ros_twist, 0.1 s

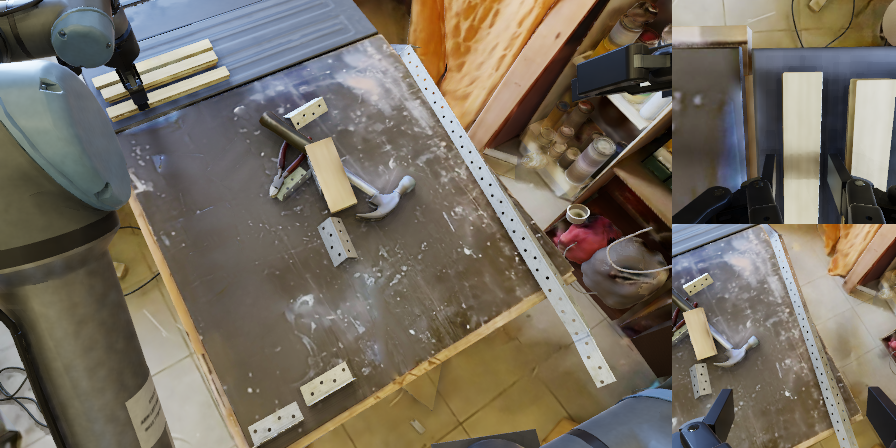R 369 -347 439, 49 -1 -87, -2 -100 -1, 87. L 767 249 26, 0 0 -100, 92 38 0, 38. Camera 91 -13 779, 43 -11 -90, -13 -99 6

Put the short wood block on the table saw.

right_twist: {linear: {x: 0.000, y: 0.000, z: 0.000}, angular: {x: 0.00, y: 0.00, z: 0.00}}
right_gripper: {position: 0.088}
left_twist: {linear: {x: -0.006, y: -0.004, z: 0.105}, angular: {x: 0.03, y: 0.03, z: -0.28}}
left_gripper: {position: 0.037}
